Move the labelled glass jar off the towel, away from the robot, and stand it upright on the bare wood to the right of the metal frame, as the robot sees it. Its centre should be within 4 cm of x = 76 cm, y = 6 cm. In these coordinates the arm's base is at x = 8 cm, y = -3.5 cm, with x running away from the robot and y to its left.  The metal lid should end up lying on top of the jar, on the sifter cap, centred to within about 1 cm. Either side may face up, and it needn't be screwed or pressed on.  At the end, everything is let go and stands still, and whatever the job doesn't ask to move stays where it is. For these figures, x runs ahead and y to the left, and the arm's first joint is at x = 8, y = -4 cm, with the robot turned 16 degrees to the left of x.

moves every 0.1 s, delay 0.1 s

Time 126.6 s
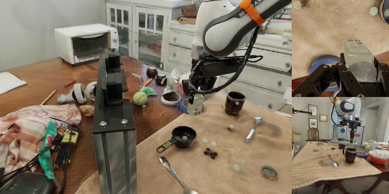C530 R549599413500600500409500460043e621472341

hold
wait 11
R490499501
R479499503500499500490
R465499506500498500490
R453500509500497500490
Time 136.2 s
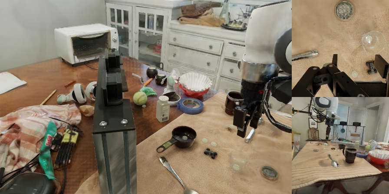C530 R580597364509599491420502440066e647459311

R526503477502498504500
R526507475502498504500
R530511472501497503500
R522508478502498504500
R516513482502498504500
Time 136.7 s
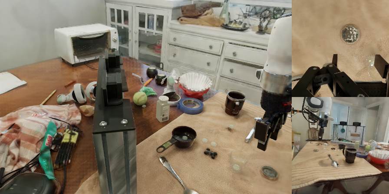C530 R591601355510599490422502438066e653459304

R510517486502498504500
R508520488502498504500
R506521489501498503500
R504519491501499503500
R500517494
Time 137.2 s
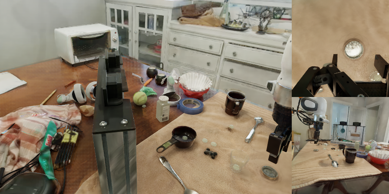C530 R596607351509599491423501436066e654459303

R497515497
R496513498
R495513499
R495513499
R495513499
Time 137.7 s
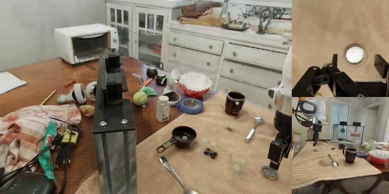C530 R597611350509599491423501436066e651458306

R495510499
R495507499
R495504500
R494502500
R495501500
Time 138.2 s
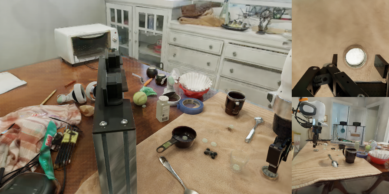C530 R596614350508599491423501436066e649458308

R497501500
R499500500
hold
hold
hold
